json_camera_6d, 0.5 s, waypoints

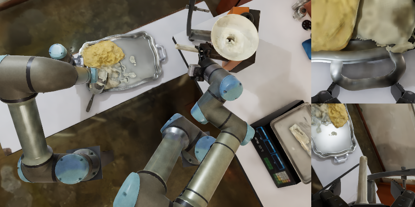R 169 -204 1027, -26 -53 81, 13 -85 -51, 87. L -486 -192 1420, -7 18 98, 11 98 -17, 87. Camera 1407, 6 -17 -98
{"right": {"position": [0.169, -0.204, 1.027], "rotation": [-0.957, 0.031, -0.289, 0.127, -0.850, -0.512], "gripper": 0.087}, "left": {"position": [-0.486, -0.192, 1.420], "rotation": [0.991, -0.099, 0.089, 0.113, 0.979, -0.168], "gripper": 0.087}}

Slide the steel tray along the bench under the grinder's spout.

{"right": {"position": [0.169, -0.204, 1.027], "rotation": [-0.957, 0.032, -0.289, 0.126, -0.850, -0.511], "gripper": 0.088}, "left": {"position": [-0.455, -0.207, 1.424], "rotation": [0.992, -0.096, 0.088, 0.109, 0.980, -0.168], "gripper": 0.087}}
